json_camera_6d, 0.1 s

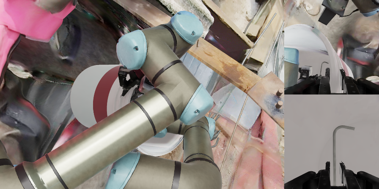R -92 56 1288, -61 24 75, -75 -47 -46, 21. L -39 -4 930, -45 47 76, -88 -37 -30, 21. Camera 1242, 0 -37 -93
{"right": {"position": [-0.092, 0.056, 1.288], "rotation": [-0.243, 0.850, -0.468, -0.750, -0.470, -0.465], "gripper": 0.021}, "left": {"position": [-0.039, -0.004, 0.930], "rotation": [-0.139, 0.804, -0.579, -0.882, -0.366, -0.296], "gripper": 0.021}}

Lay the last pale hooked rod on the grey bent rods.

{"right": {"position": [-0.092, 0.056, 1.288], "rotation": [-0.244, 0.849, -0.468, -0.752, -0.470, -0.461], "gripper": 0.012}, "left": {"position": [-0.039, -0.004, 0.930], "rotation": [-0.139, 0.803, -0.579, -0.882, -0.366, -0.296], "gripper": 0.000}}
